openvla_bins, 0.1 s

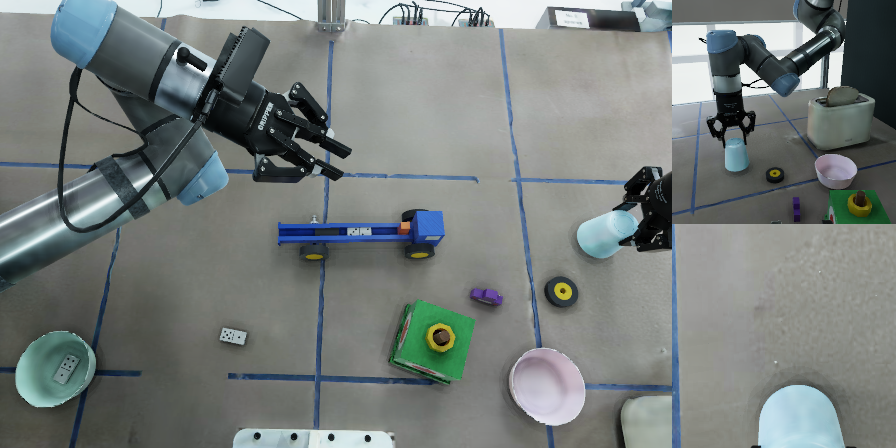R 506 3 767, -2 34 94, -4 94 -34, 58. L 0 -79 548, 86 41 31, -30 89 -33, 29. Camera 807, 1 -35 -94

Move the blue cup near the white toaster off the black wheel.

128 128 129 128 128 128 51 128 128 128 128 128 128 83
